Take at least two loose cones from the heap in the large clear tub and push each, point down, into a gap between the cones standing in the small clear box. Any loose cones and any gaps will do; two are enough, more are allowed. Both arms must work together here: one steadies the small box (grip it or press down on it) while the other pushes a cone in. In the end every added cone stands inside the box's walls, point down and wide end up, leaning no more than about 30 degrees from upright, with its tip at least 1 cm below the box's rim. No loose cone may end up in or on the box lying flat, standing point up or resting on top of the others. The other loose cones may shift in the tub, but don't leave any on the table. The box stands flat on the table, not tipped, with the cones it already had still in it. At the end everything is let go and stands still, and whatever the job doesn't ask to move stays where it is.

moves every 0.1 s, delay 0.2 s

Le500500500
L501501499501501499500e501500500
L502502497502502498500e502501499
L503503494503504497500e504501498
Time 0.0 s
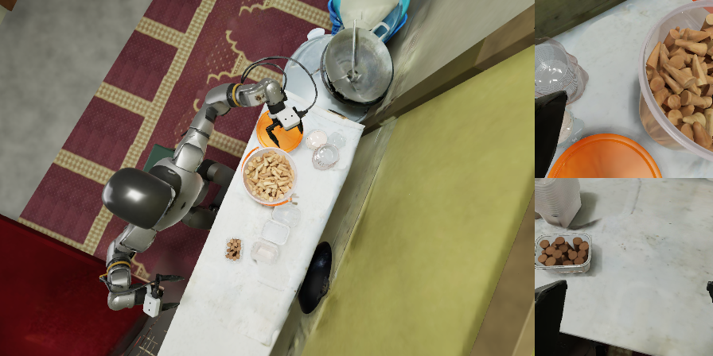C588 R429704162579559486482500402082e376702198 L522690288538562432414497449082e465679318

L504503492504505496500e505502497
L505504490505506496500e506502497
L506505489507508495500e507501496
L506506487508509494500e508501496
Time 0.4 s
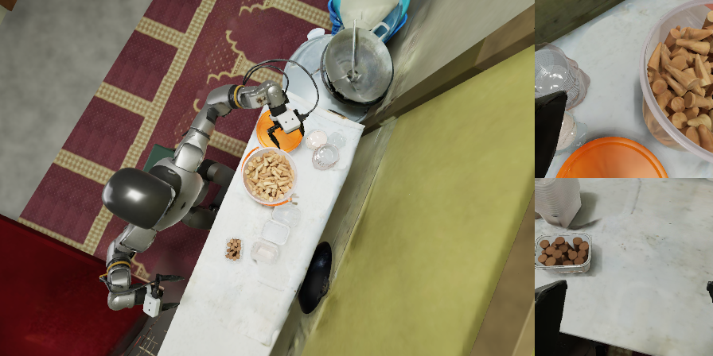C588 R429704162579559486482500402082e376702198 L523691286537563432412501453082e466679317

L507506485509510493500e508501495
L507506483509512492500e509501495
L507507481511513491500e510501494
L507507480512514490500e510500494
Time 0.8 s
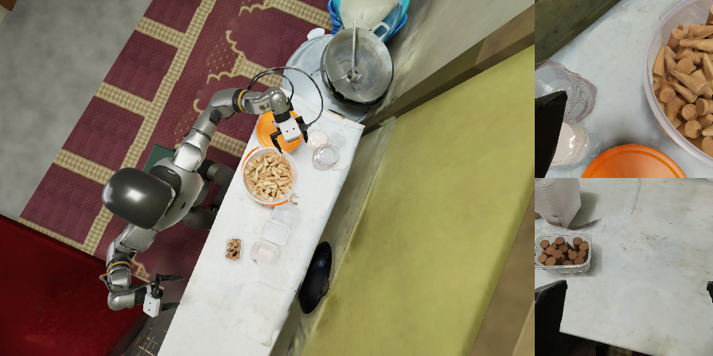C588 R429704162579559486482500402082e376702198 L526692281535565433408511463082e469680316

L506506479512515488500e510499493
L506505477513516488500e511499493
L505503475513517487500e511498492
L504504475514518486500e512496491
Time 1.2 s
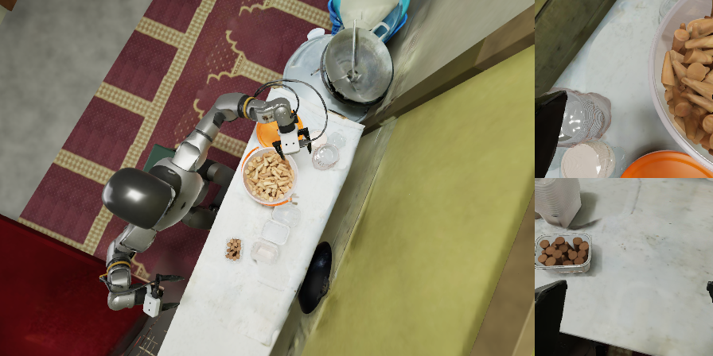C588 R429704162579559486482500402082e376702198 L528694274532569436406527481082e473680313

L503505475515519486500e510495492
L502503474515520485500e511494491
L501502475516521484500e511493491
L499503476516522484500e509493491
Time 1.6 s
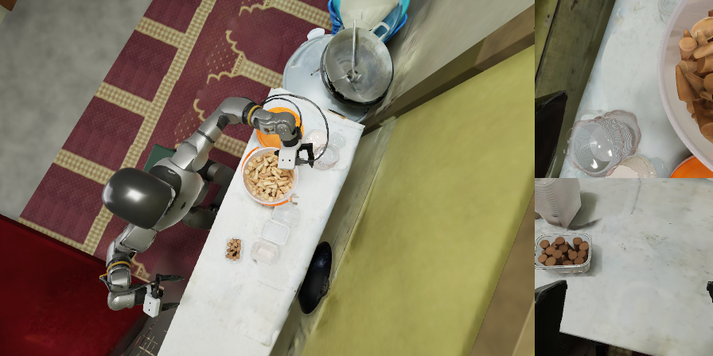C588 R429704162579559486482500402082e376702198 L530694265531573440411544507082e477678310

L498503477517522484500e509491491
L496503478517522484500e508490492
L495504480517522484500e507490492
L494505482517522484500e506489493
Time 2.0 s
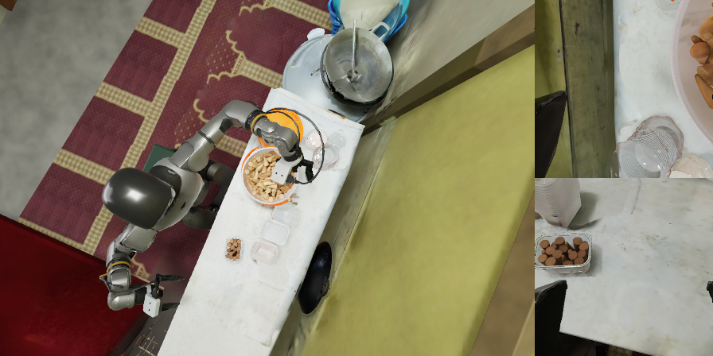C588 R429704162579559486482500402082e376702198 L530693256532578445427557539082e481675307

L493505484517523485500e505489493
L492506487518523486500e505488493
L492507490518522487500e504488494
L491508493518521488500e502488495
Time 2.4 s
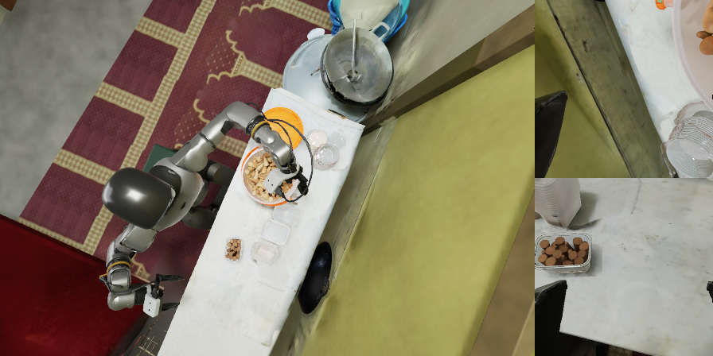C588 R429704162579559486482500402082e376702198 L528694250534581453454558567082e482671304

L491509496518521489500e501488495
L491510499518521490500e501488496
L491511503519520491500e500488497
L491511506518519492500e499489497
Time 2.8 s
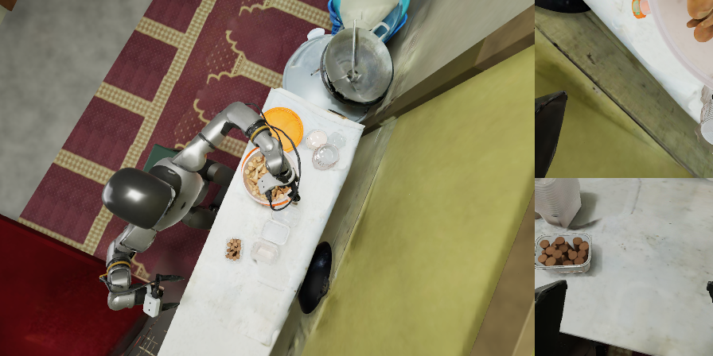C588 R429704162579559486482500402082e376702198 L525695248536585461483547587082e483667303

L491511508518518493500e498489498
L491511510518517495500e498490498
L491511512517516496500e498490498
L491511514517515497500e497491499
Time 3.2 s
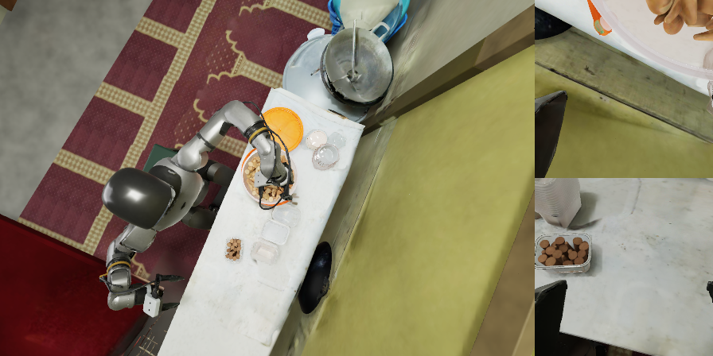C588 R429704162579559486482500402082e376702198 L522697251538588471508528596082e482663302

L492511515516514497500e497492500
L492510516516513498500e497493500
L492509517515512499500e497493500
L492508517514511500500e497493500
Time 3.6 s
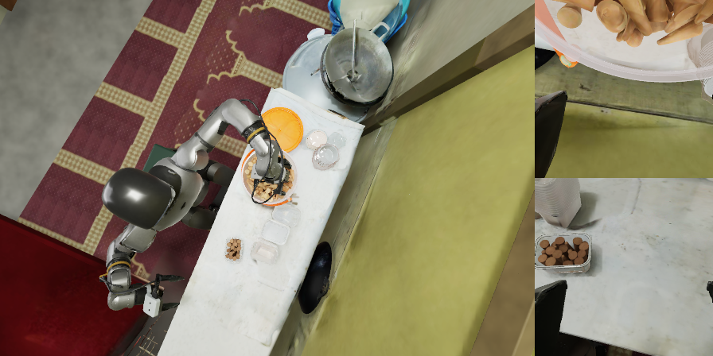C588 R429704162579559486482500402082e376702198 L520700256539590482525508596082e481659302

L493508517513510501500e497494500
L493508516512508501500e498495500
L494506515511507501500e498495500
L494505513510507501500e498495500
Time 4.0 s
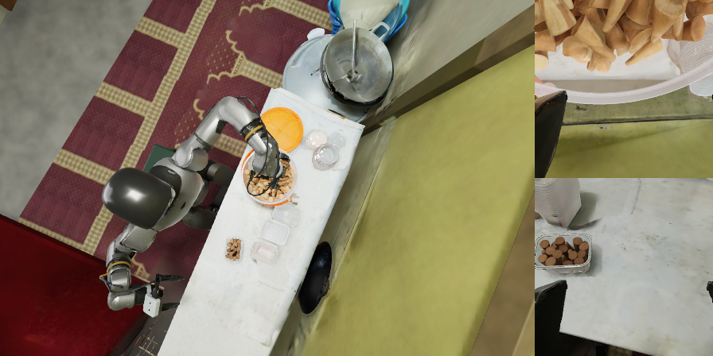C588 R429704162579559486482500402082e376702198 L517702262538592491537494593082e480658303

L495504512509506501500e498496499
L496503510507505501500e499497499
L497502508506504501500e499497499
L498500505505504501500e500497499
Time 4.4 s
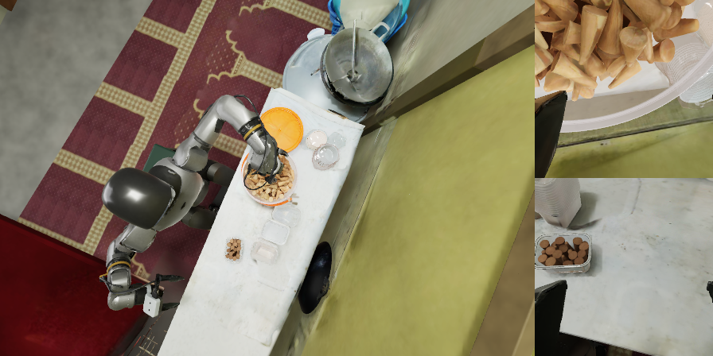C588 R429704162579559486482500402082e376702198 L515704267536593499543485589082e478657304

L499499503503503500500e500497498
Le500498498
L502498499
L501499498
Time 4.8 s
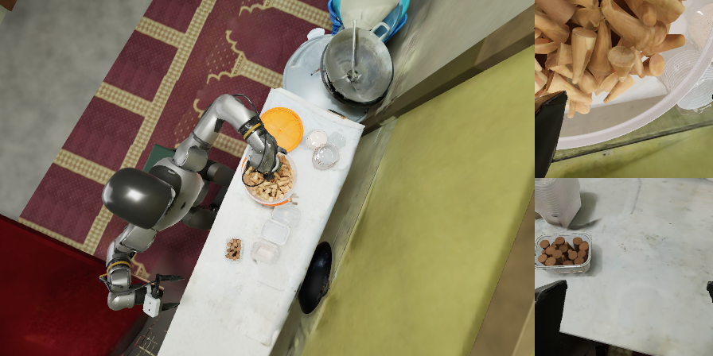C588 R429704162579559486482500402082e376702198 L514705270535594501546482587082e478656304

L501498497
L501498497
L501497497
L502497498
L502497498
L502497498
L502497498
L502497498
L502497498
L502497498
L502497497
L502498498
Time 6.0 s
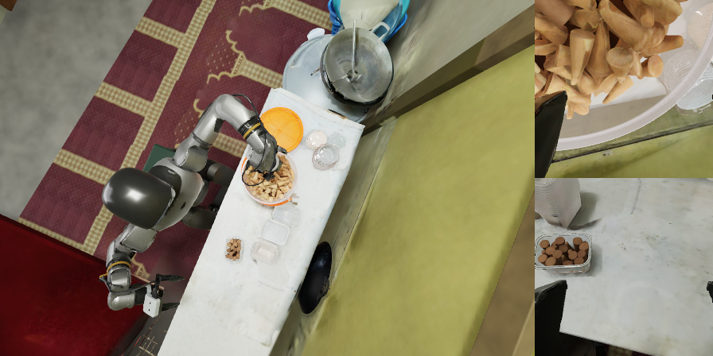C588 R429704162579559486482500402082e376702198 L514705270535594501547481586082e478656304

L501498499
L501498499
L501498499
L501499499
L501499499
L501499499
L501499499
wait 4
L501501498500500500494
L501505498500500500494
L501506499500500500488
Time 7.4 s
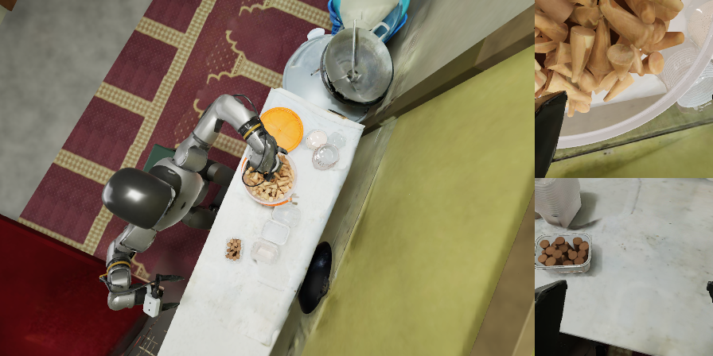C588 R429704162579559486482500402082e376702198 L514705269535594501547481586081e478656304

L501507499501500499488
L500508499501500500488
L500508499500500500488
L500508499500500500488
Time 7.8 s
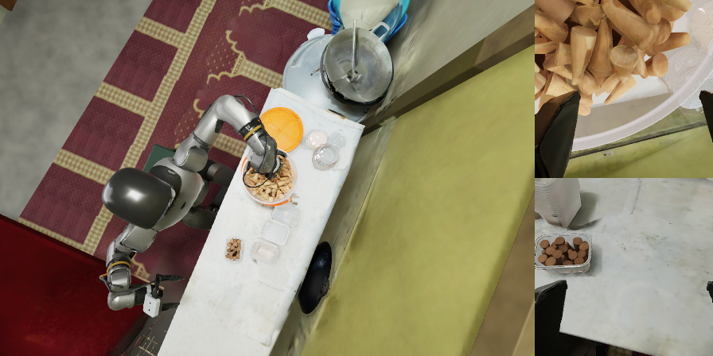C588 R429704162579559486482500402082e376702198 L515707269536593502547481586065e479656303

L500508499500500500488
L500507499501500500488
L500508499501500500488
L499509499500500500488
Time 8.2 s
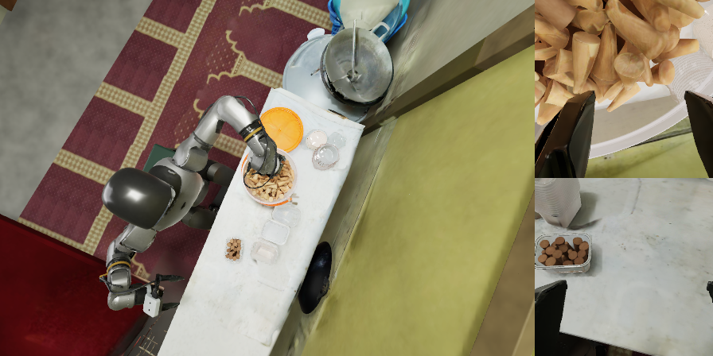C588 R429704162579559486482500402082e376702198 L515709268536593502546481587047e479657303

L499508500500501500488
L499508500500501500491
L500508501500500500495
L499508501
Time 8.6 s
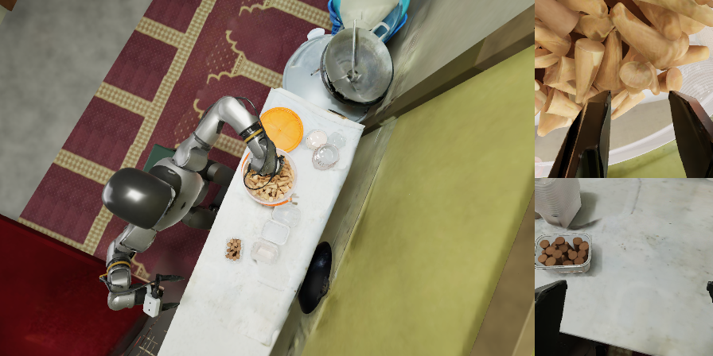C588 R429704162579559486482500402082e376702198 L515712268536593501547481586030e479657303

L499508501
L499508500
L500506500
L500503500
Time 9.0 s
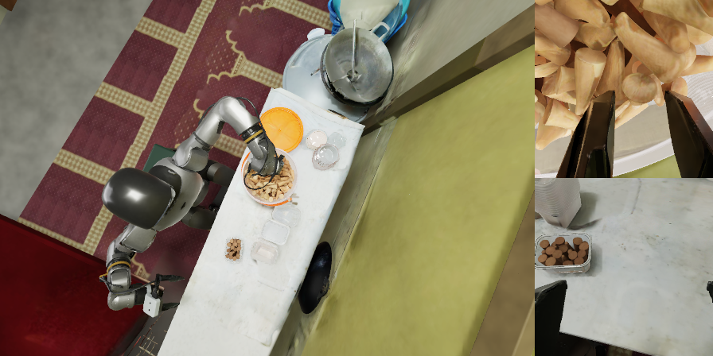C588 R429704162579559486482500402082e376702198 L515714268536593501546481586027e480657303

L499502500501500500494
L499501501501500501494
L498501501501501501488
L499501501501500501488
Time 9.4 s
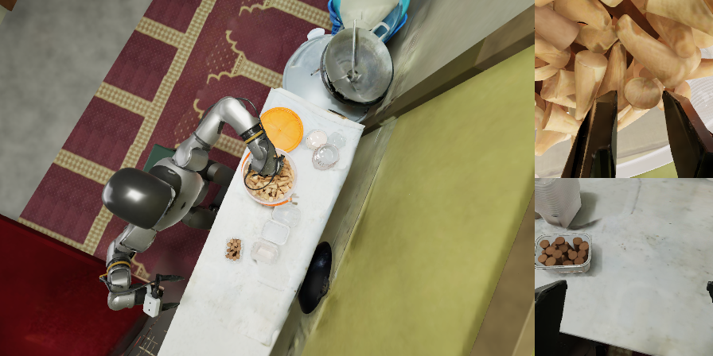C588 R429704162579559486482500402082e376702198 L515715268537593501546480587023e480658303

L499501501500500500490
L499501501500500500491
L499501501500500500494
L499501501501500501494
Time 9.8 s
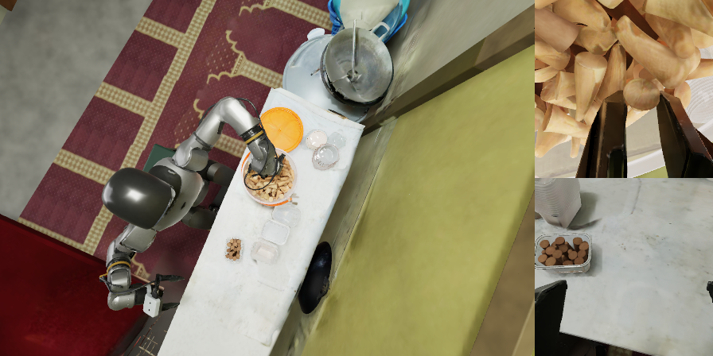C588 R429704162579559486482500402082e376702198 L515715268536593502546480586016e480657303

L499498501501500501504
L499495501
L499495501
L499494500
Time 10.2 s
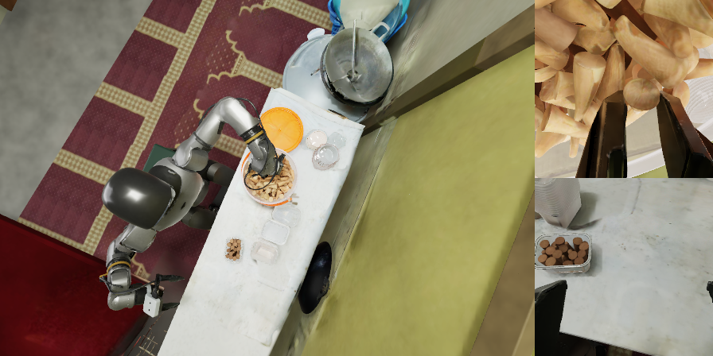C588 R429704162579559486482500402082e376702198 L515715268537593502547480586016e480657303

L499492500
L499493500
L500493500
L500492500
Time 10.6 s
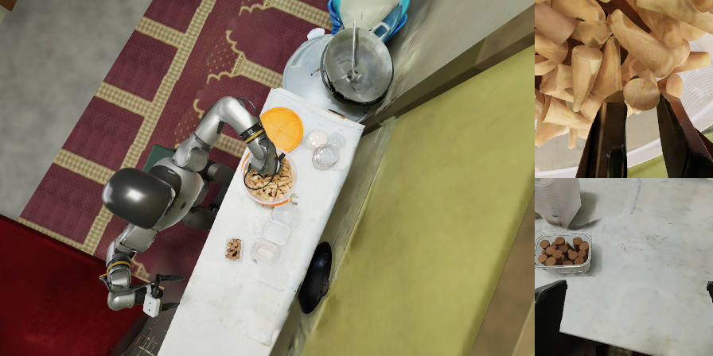C588 R429704162579559486482500402082e376702198 L515713268536593503547479586016e480657303

L500493499
L499493499
L499492499
L499493499
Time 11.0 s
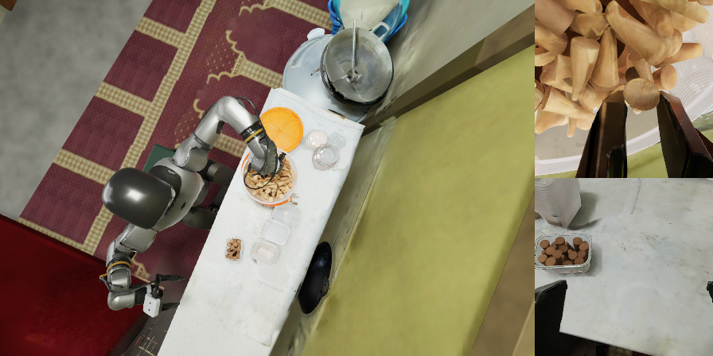C588 R429704162579559486482500402082e376702198 L515710268536593503546480586016e479656303

L500493500
L500492500
L500492499
L499493499
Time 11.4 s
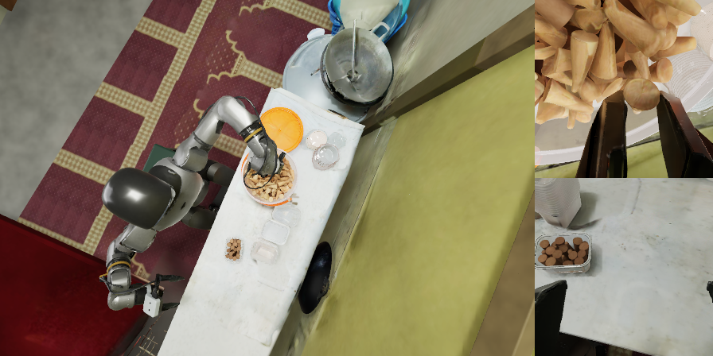C588 R429704162579559486482500402082e376702198 L515708269536593503546480586016e479656303

L499493499
L499495499
L499497499
hold
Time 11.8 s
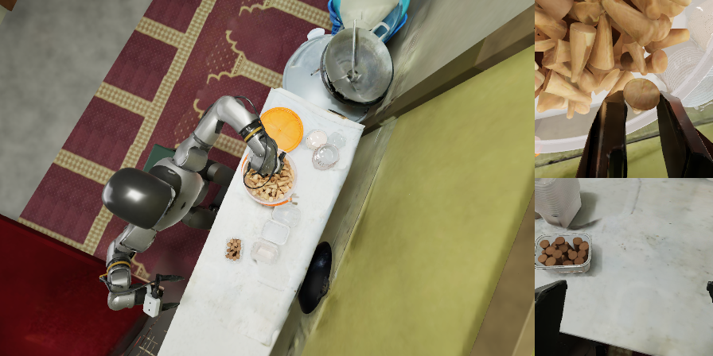C588 R429704162579559486482500402082e376702198 L515706269536593503546480586016e479655303

hold
R502502501500498500500 L497498494498498501500
R504504502500497499500 L495497489496494503500
R506506502500496499500 L492497485495492504500
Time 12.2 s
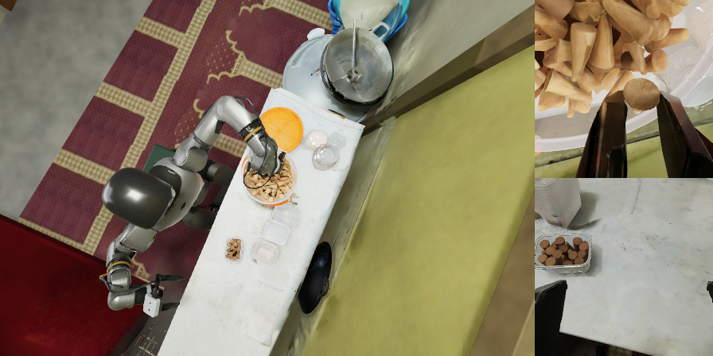C588 R429704162579559486482500402082e376702198 L515706268536593503546480586016e479655302

R506506503501495499500e495497503 L491498485495492505500
R506506502500495499494e493494503 L490498485495492506500
R507505504501494499494 L491498485495491506500
R508504503500495498500 L490497485495491506500
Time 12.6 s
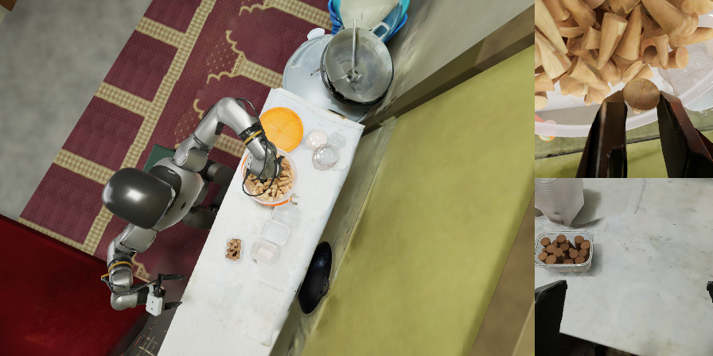C588 R430707162580559489486500401081e376702199 L513704264532595501539486591016e480654301

R507505503500495499500 L491497485495491505500
R505504503500496499500 L492498489496493504500
R505504502500497499500 L493499489496493504500
R505504502500497499500e497497501 L492498488496492505500
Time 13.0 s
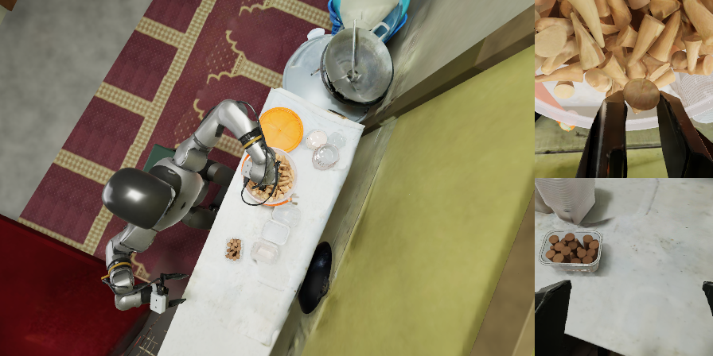C588 R432708164581558494492501400077e374701200 L510703258527596498531493595016e481652298

R506505502500496498500e497496501 L491497486495491505500
R506505503501495498500 L491497485495491506500
R506503502500496498500 L493498489496493504500
R505503502500496499494 L493498488496493504500
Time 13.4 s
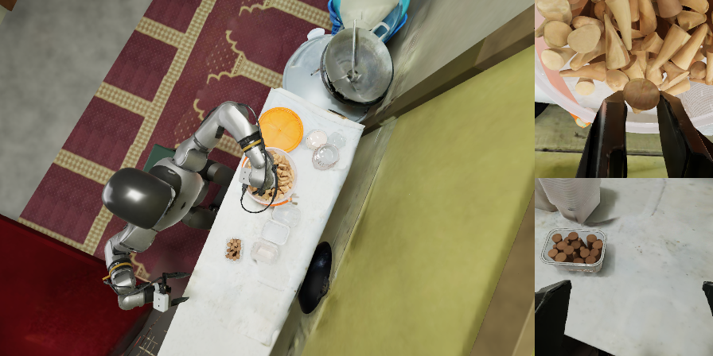C588 R434710164582557497495501400077e374701200 L508702254522597496522499598016e481651296

R506503503500495499494 L492497487495492504500
R506504502500495499500 L491496485495491505500
R506505502499495499500 L491496485495491505500
R505503502499496499500 L493496488496493504500
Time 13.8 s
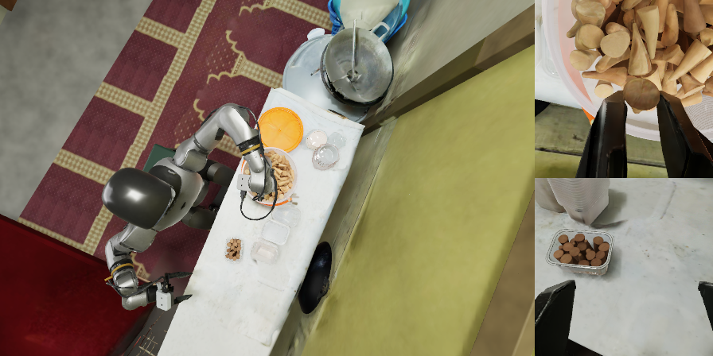C588 R435712165583556502500503400072e374701200 L505702250518598494513504599016e482649295

R504503502499497499495 L493496488495493504500
R505504502500496499495 L493496486495493504500
R506505502500496499500e499497497 L492496484494492505500
R506505502500495499500e499497497 L492496484494491505500
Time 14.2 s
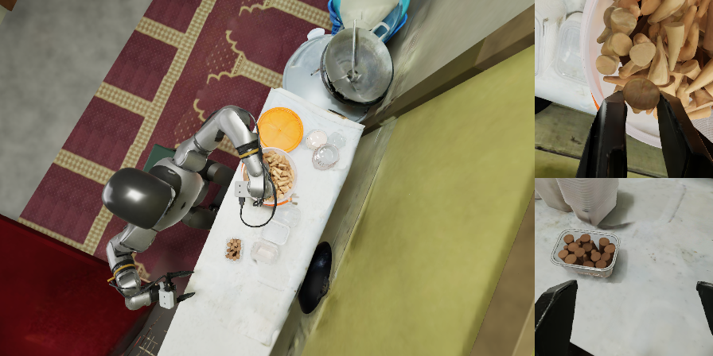C588 R437713166583555506505503400069e375702199 L503701246513599491504509600016e482648293

R505503502499496499500 L493496488495493504500
R505502503500496498500 L493496488496493504500
R506502503500496499500 L493496487495492504500
R507504502500496499500 L492496484495491505500
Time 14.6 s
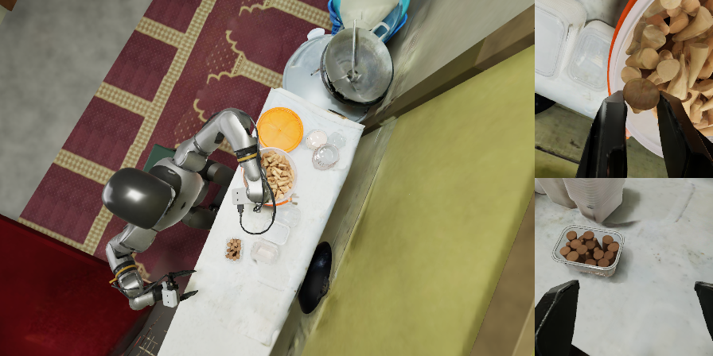C588 R438716166583555509509503400068e375701198 L500700241509599487494514599016e482647290

R506504502499495499500 L492496484494491505500
R505503502499496499500 L494496488496493503500
R505503502499496499494 L494498489495493503500
R506503502499495499494 L493499487495492504500
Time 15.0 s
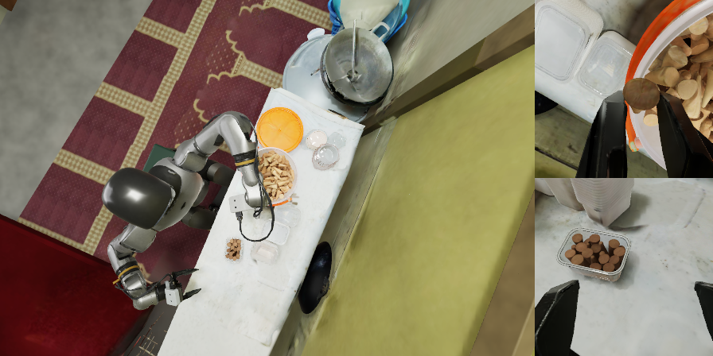C588 R440717167583554514514503401068e376702198 L498699236505598483484518597016e482646288

R506504502500495499500e501497495 L492499485494491505500
R506505502500495499500e500497495 L492499484494490506500
R506505503500495498500 L492501485494490506500
R507504504500495498500 L492503485495490506500
